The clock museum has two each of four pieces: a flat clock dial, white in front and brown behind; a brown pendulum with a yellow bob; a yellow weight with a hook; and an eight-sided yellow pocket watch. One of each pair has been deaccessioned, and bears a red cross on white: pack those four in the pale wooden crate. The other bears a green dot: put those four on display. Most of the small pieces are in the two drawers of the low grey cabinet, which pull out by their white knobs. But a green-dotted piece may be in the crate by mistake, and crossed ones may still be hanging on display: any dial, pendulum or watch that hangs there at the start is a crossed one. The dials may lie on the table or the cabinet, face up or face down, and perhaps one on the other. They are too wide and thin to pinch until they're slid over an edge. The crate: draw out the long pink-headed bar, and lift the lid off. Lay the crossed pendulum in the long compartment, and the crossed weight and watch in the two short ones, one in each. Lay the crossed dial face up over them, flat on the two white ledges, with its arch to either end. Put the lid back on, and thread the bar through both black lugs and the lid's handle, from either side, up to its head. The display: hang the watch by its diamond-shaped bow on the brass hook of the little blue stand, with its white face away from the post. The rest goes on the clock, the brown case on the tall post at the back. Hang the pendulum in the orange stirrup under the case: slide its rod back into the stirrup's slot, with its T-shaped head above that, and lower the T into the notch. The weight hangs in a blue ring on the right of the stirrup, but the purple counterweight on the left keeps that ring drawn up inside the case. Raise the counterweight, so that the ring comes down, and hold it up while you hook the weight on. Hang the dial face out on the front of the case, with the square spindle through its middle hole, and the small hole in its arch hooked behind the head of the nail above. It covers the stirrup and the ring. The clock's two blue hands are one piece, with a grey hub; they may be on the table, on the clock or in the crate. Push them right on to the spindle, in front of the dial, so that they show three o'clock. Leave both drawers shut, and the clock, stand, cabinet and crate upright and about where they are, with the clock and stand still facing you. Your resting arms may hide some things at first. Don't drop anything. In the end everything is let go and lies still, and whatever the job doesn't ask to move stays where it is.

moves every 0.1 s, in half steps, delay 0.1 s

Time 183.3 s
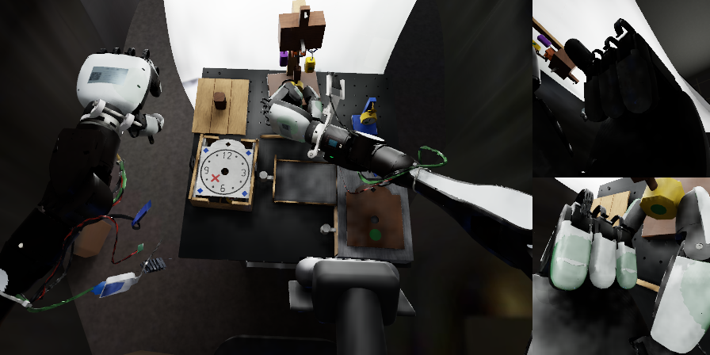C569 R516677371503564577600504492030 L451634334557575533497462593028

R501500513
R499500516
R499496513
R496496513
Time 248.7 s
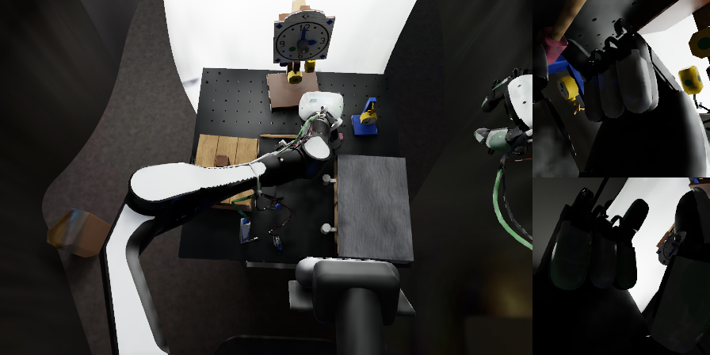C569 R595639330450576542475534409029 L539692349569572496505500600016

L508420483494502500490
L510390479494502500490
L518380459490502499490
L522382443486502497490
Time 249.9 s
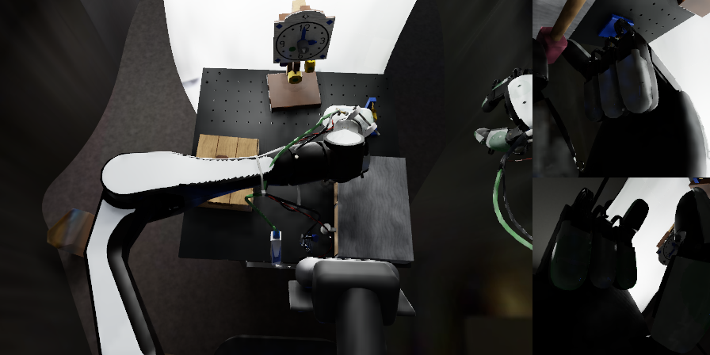C569 R595639330450576542475534409029 L547673322566570472510528595016

L491524483
L487520487497502500490
L486514492497502500490
L486510494
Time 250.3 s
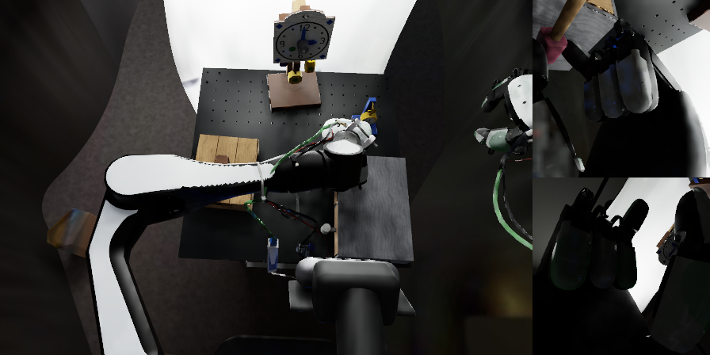C569 R595639330450576542475534409029 L546677318565570469512532594016

L484506499
L483502500
L482500504
L484500504
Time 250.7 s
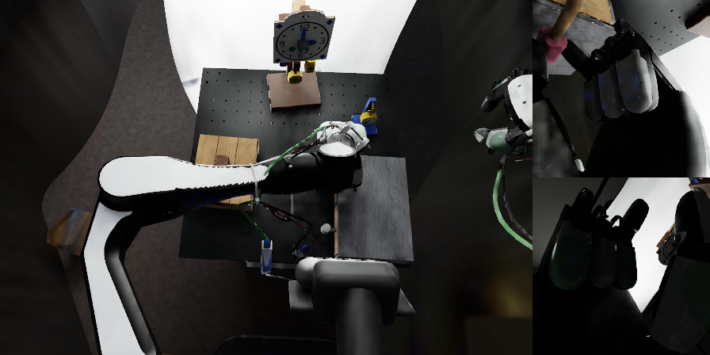C569 R595639330450576542475534409029 L544678317565569468512533594016

L489500503
L493500501
hold
hold
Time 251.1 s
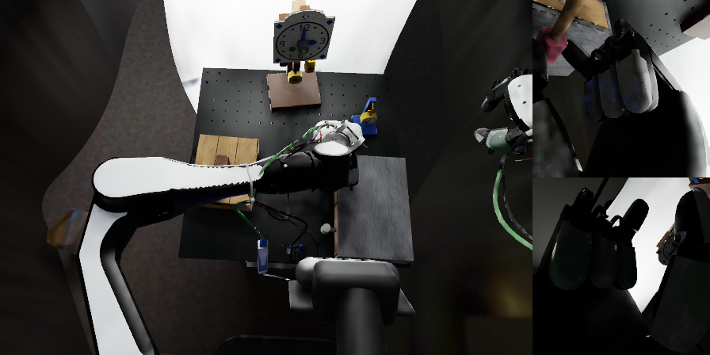C569 R595639330450576542475534409029 L542678318565569468511532594016

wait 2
L496498501
L492496503
L486496503
L484496504499500501490
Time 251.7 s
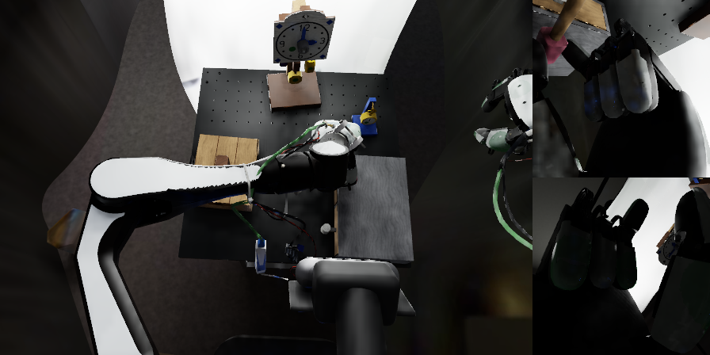C569 R595639330450576542475534409029 L541678318565569468512532594016

L486496503
L492496503
L496496501
hold
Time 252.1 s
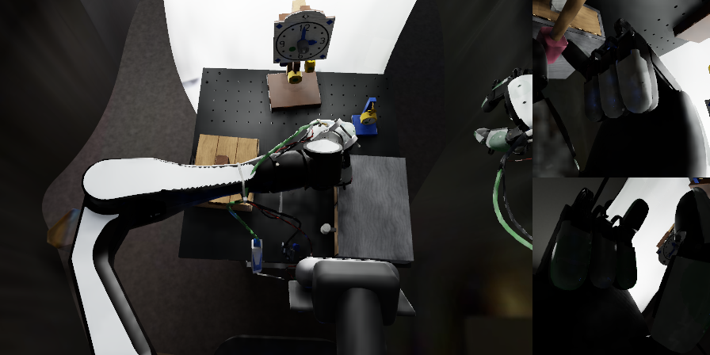C569 R595639330450576542475534409029 L539678318564570468511533594016

hold
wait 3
L500496503
L497496503
L494496503
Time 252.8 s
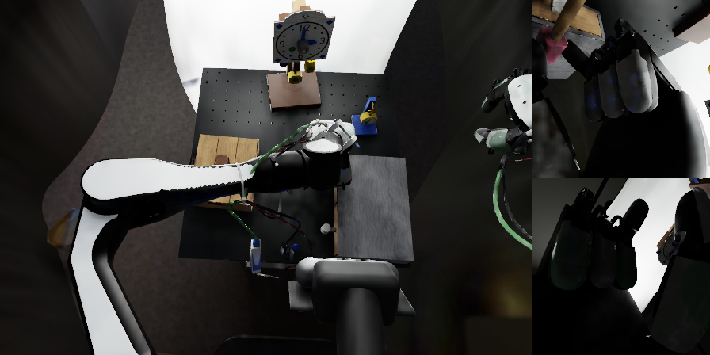C569 R595639330450576542475534409029 L538678318564570467512533594016

L489496503
L486498503
L483498503
L483498503
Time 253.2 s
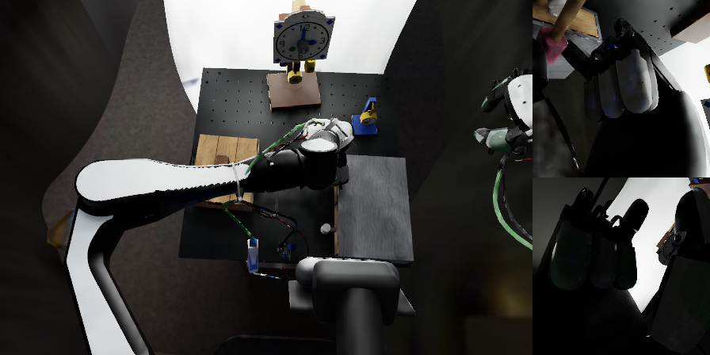C569 R595639330450576542475534409029 L537678318564570467512533594016

L486500503
L486500503
L484502502
L483502500
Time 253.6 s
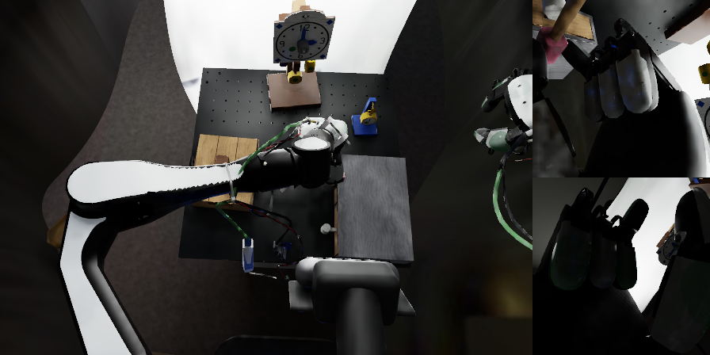C569 R595639330450576542475534409029 L535677319564570468512533594016

L483502500
L482502502
L482502502
L482504502
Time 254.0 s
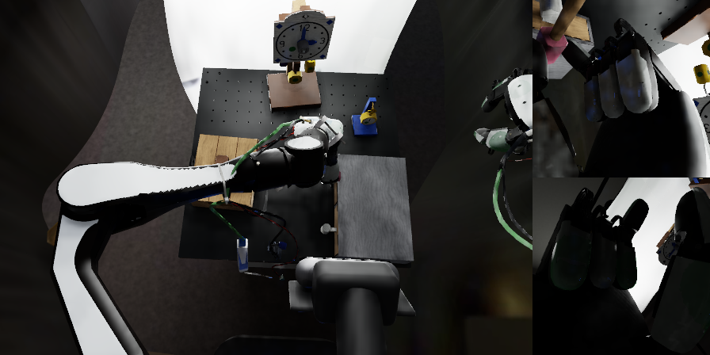C569 R595639330450576542475534409029 L532677319565569468512533594016

L482504502
L482504502
L480504500
L479506502
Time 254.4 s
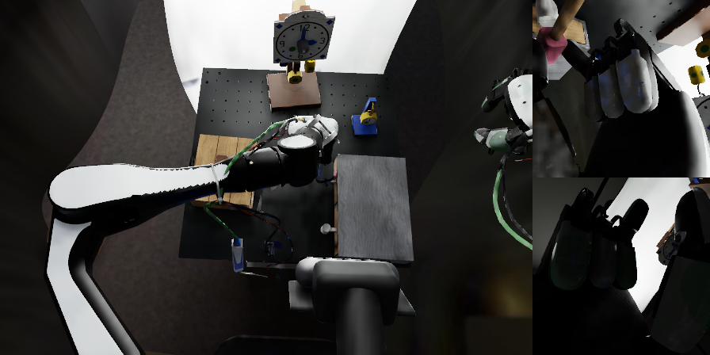C569 R595639330450576542475534409029 L530677319565569468512532594016

L480506500
L480506500
L480504500
L483506500
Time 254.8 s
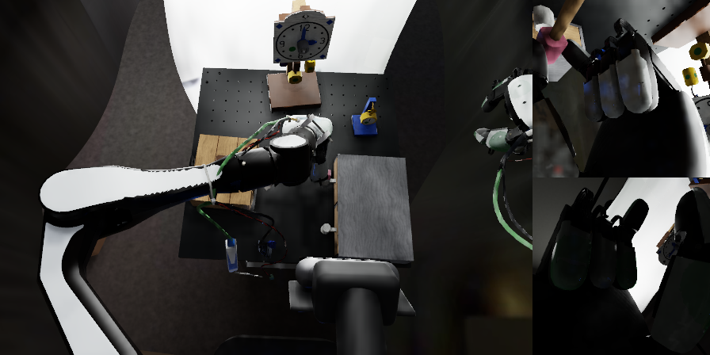C569 R595639330450576542475534409029 L527677320565569468512532594016

L482506502
L480506500
L483504500
L480504500
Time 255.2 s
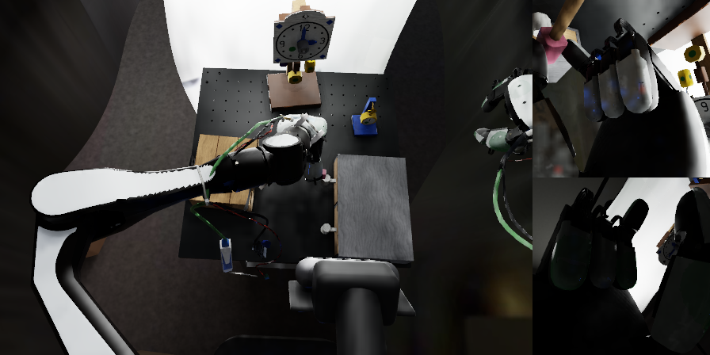C569 R595639330450576542475534409029 L524677320564569468512532594016

L480504500
L482506499
L482506502
L480504500
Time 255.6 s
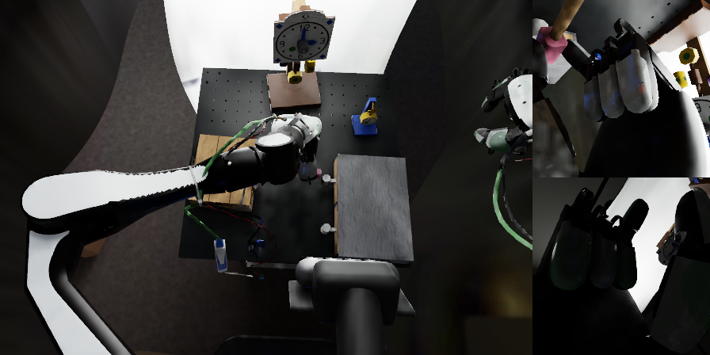C569 R595639330450576542475534409029 L522677320565569468512532594016

L483504500
L480504500
L480504500
L483506500
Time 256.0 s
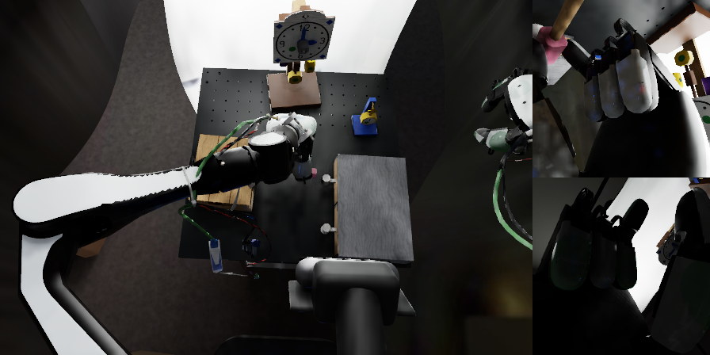C569 R595639330450576542475534409029 L519677320565569468512532594016

L482506502
L480504500
L482504499
L480504500
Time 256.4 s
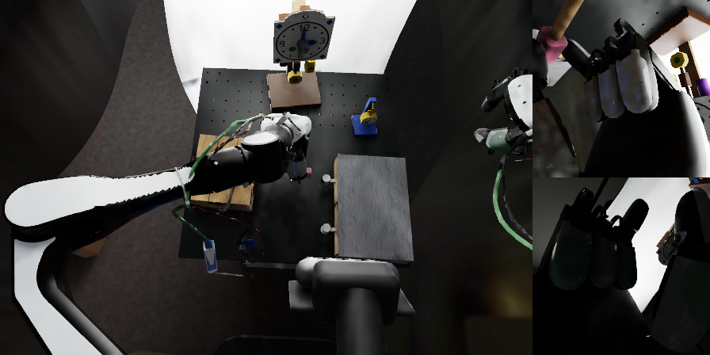C569 R595639330450576542475534409029 L517677321565569468512532594016

L480506500
L482506502
L482504502
L480504500
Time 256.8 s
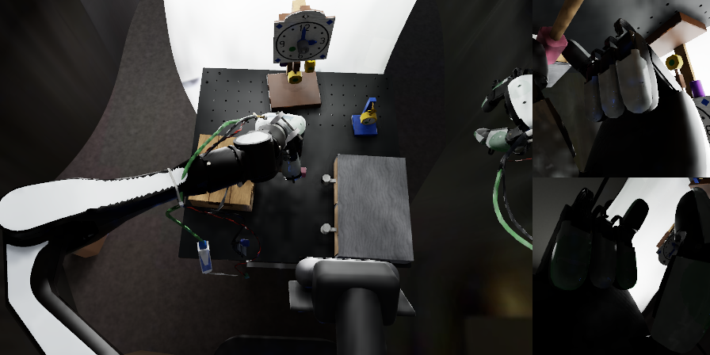C569 R595639330450576542475534409029 L514677321564569468512532594016

L483504500
L480504500
L480504500
L480504500
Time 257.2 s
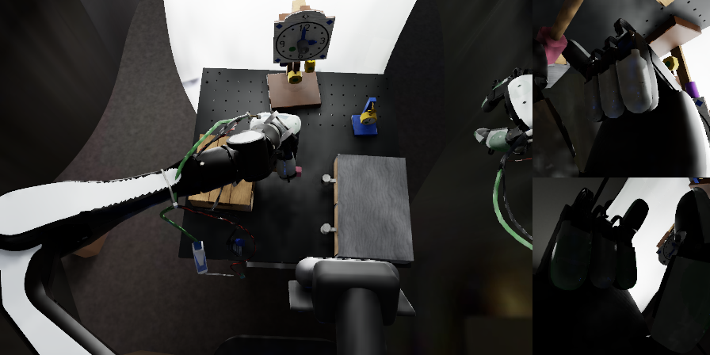C569 R595639330450576542475534409029 L512677321565569468512533594016

L480506500
L480504500
L483504500
L486504500
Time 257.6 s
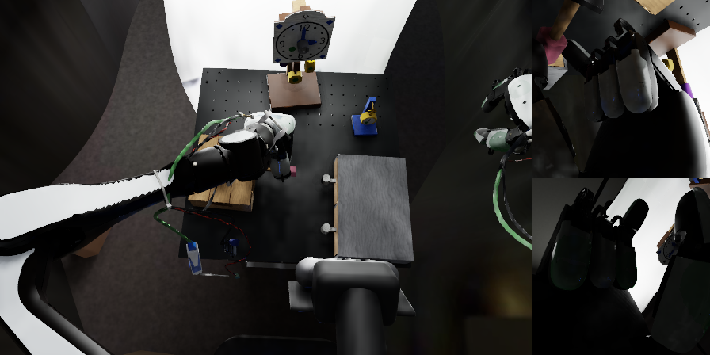C569 R595639330450576542475534409029 L509677322565569468512532594016

L486504500
L489504500
L493504499
L494504500
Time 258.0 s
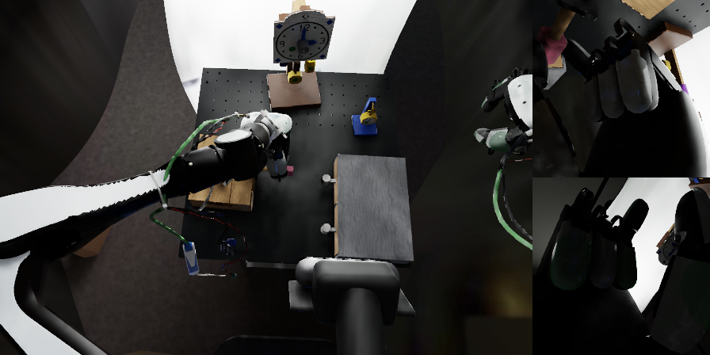C569 R595639330450576542475534409029 L507677322565569468512533594016

L496504499
L496504499
L496504499
L497504500
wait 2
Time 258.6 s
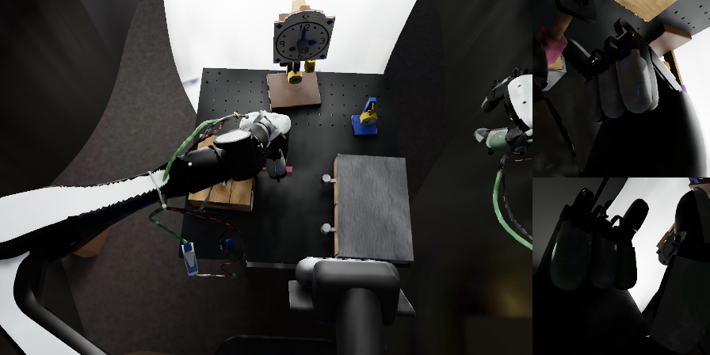C569 R595639330450576542475534409029 L507677322564569468512533594016

L496502499
L489502500
L484502502
L482502502
L484502502
L484502502
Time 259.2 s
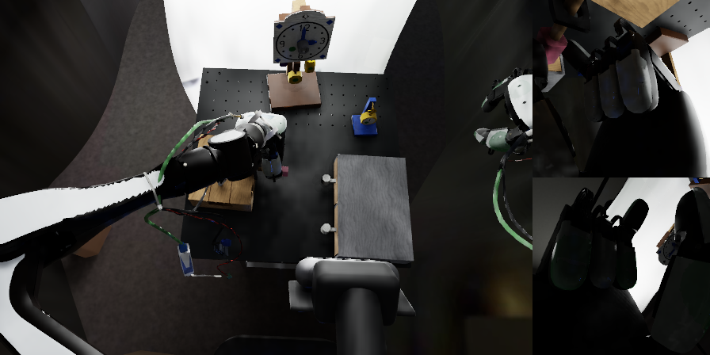C569 R595639330450576542475534409029 L505677322564569468512533594016

L483500503
L483500503
L482500502
L482500502
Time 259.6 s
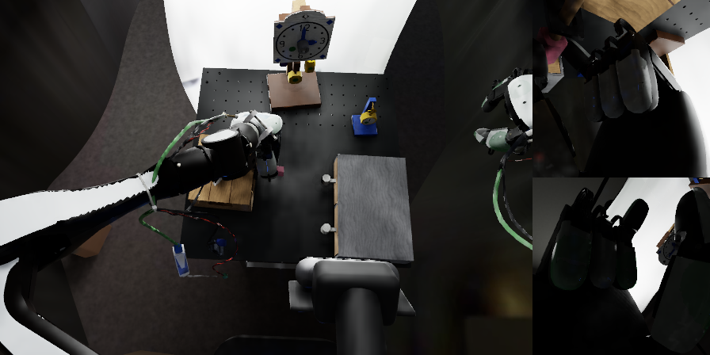C569 R595639330450576542475534409029 L502678322564569467512533594016

L484500502
L484500502
L484500502
L486500503
